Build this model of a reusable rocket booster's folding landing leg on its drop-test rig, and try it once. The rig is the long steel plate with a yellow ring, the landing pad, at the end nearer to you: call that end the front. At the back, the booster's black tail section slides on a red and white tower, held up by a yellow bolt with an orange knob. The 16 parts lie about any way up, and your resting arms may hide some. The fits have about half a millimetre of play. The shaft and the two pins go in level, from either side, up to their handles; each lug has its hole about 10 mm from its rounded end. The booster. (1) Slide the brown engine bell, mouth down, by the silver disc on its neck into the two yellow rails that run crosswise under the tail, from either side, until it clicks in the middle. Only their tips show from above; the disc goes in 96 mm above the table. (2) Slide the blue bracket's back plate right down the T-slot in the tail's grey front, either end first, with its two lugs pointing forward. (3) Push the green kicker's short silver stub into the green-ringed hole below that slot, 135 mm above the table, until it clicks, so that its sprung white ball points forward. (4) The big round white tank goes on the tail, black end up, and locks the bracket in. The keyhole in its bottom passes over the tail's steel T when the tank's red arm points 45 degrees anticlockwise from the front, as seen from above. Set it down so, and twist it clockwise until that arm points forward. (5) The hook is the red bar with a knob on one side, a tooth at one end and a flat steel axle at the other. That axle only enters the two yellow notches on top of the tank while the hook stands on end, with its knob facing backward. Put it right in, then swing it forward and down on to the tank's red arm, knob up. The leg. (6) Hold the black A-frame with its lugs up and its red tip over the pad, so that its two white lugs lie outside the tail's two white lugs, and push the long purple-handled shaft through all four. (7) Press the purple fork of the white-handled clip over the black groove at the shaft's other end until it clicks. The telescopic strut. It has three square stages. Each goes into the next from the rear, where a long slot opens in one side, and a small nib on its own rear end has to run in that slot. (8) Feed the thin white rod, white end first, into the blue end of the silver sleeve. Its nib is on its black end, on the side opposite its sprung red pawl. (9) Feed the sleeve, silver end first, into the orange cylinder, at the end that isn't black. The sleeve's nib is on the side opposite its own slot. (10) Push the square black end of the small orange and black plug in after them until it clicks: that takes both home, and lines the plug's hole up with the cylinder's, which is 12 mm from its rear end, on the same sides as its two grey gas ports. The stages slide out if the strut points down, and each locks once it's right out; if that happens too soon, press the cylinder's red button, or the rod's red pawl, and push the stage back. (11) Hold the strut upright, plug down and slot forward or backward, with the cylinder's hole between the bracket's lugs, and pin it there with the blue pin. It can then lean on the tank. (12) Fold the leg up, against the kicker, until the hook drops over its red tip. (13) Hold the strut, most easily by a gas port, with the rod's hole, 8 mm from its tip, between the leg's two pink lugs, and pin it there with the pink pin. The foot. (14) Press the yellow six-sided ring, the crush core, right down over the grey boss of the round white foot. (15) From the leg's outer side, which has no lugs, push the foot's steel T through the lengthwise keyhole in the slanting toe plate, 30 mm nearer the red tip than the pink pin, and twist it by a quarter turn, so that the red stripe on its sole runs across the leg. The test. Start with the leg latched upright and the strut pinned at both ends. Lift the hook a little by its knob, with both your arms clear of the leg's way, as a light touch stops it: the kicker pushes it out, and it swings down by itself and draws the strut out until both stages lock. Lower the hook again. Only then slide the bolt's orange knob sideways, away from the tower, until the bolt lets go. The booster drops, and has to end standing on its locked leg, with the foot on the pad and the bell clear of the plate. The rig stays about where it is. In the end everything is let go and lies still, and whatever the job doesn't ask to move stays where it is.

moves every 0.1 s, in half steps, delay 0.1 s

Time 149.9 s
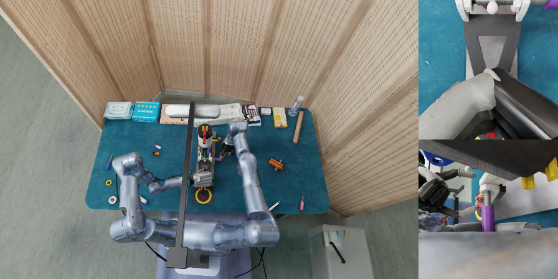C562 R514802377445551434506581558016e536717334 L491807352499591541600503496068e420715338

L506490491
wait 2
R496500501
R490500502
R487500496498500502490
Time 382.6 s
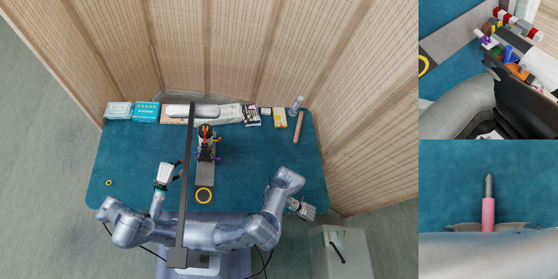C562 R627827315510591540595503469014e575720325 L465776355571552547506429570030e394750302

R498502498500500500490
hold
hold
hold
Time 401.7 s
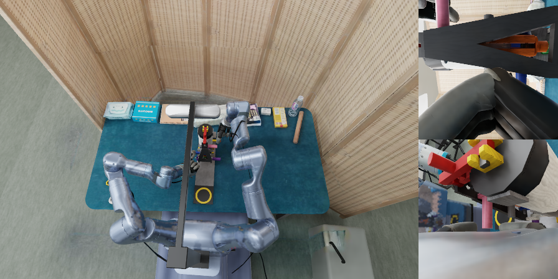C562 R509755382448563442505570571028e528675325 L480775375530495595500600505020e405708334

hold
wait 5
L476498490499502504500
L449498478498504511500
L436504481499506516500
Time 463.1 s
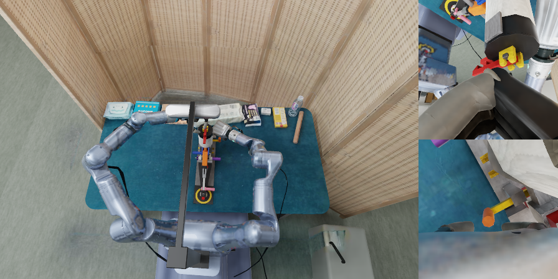C562 R514793408501600501416500554035e549699334 L490734385547570447574501567025e404679327

R498512498
R500514500
R500514500
R500514500
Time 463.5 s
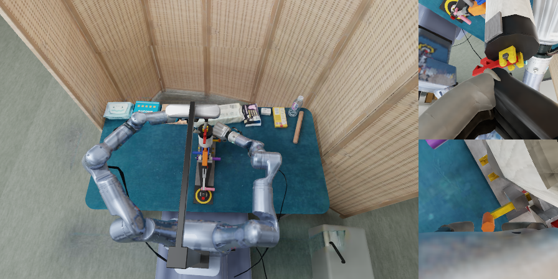C562 R514796408501600500416501554035e549702335 L490734385547570447574501567025e404679327

R500514500
R500510500
R500504502500502502467
R500500502500500502467
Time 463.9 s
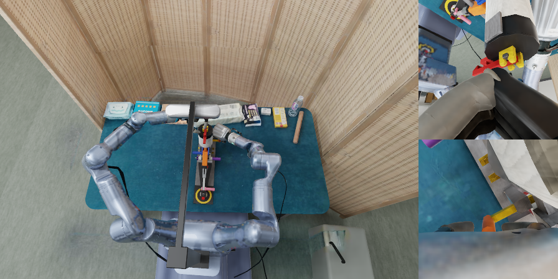C562 R514798408500600500416500555016e549704335 L490734385547570447574501567025e404679327

R500500500500500500488
R500500500502500500487
R502500502500500500487
hold
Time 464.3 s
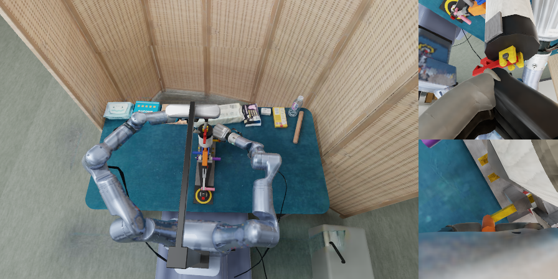C562 R514798408500600500416500555017e549704335 L490734385547570447574501567025e404679327

hold
hold
hold
R508500501
R516500499
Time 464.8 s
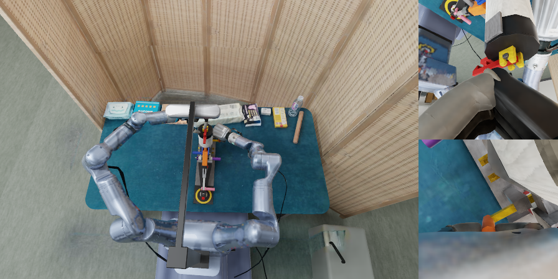C562 R514798408500600500416500554017e549704335 L490734385547570447574501567025e404679327

R520500500
R522500500
R518500499
R518500501
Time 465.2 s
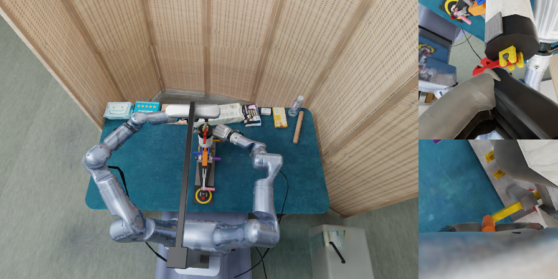C562 R516798407499600500416499554017e551704335 L490734385547570447574501567025e404679327

R520500500
R518500501
R512500500
R506500501
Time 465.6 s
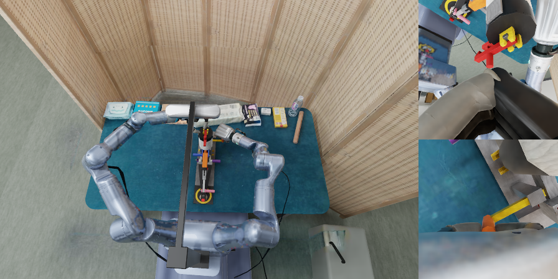C562 R518798407499600500416500554017e552705334 L490734385547570447574501567025e404679327

R506500501
R506500501
R504500501
hold
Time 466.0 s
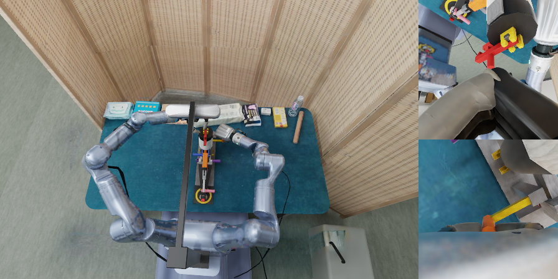C562 R519798407500600500416500554017e552705334 L490734385547570447574501567025e404679327

hold
R502500500502500500523
R502500500502500500523
R500500500500502500514
R496500499498500500505
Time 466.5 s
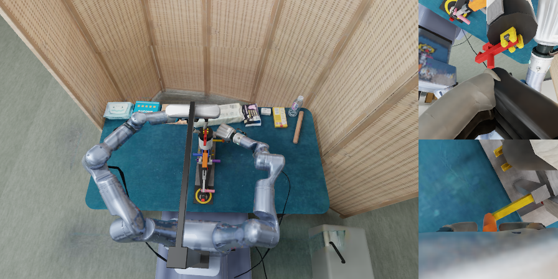C562 R520798408501600501416500555028e552704334 L490734385547570447574501567025e404679327

R496500499
R496498501
hold
R498470498
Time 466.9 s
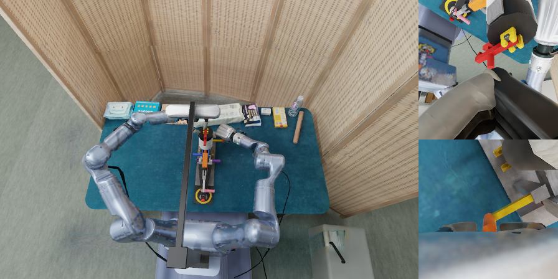C562 R520798408500600500416500555029e552703334 L490734385547570447574501567025e404679327

R500440498
R499424504
R500426500
R500458500
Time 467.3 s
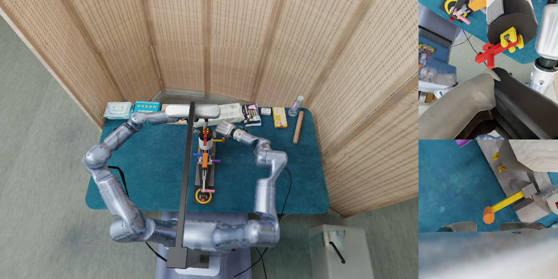C562 R519787407500600500416500555029e552695334 L490734385547570447574501567025e404679327

R500486502
hold
hold
hold
hold
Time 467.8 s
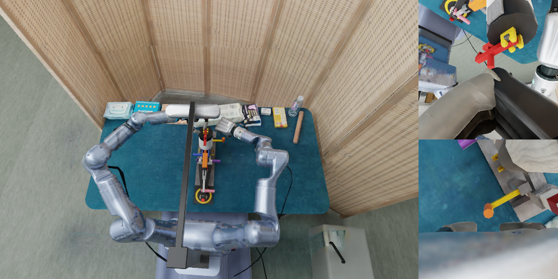C562 R519783408500600500416500555029e551691333 L490734385547570447574501567025e404679327

hold
hold
hold
hold
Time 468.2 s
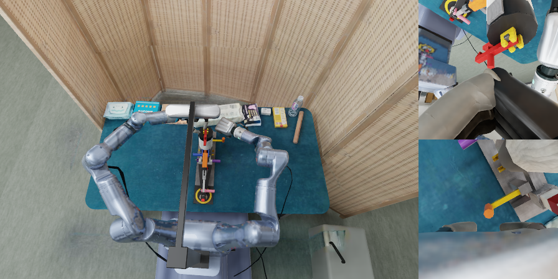C562 R519783407500600500416500555029e551691333 L490734385547570447574501567025e404679327

hold
hold
hold
hold
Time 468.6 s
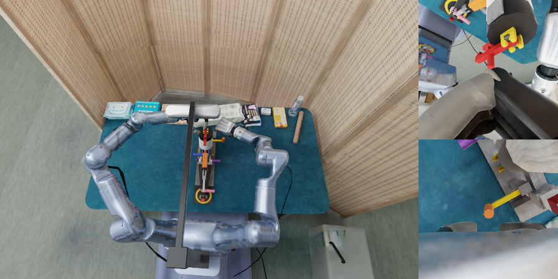C562 R519783407500600500416500555029e551691333 L490734385547570447574501567025e404679327

hold
hold
hold
hold
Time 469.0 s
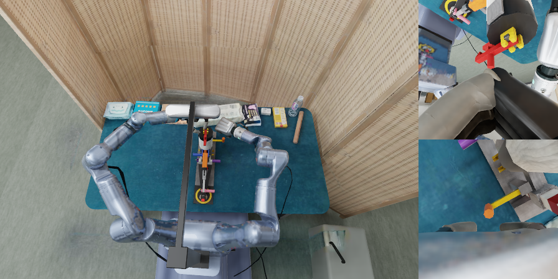C562 R519783407500600500416500555029e551691333 L490734385547570447574501567025e404679327

done
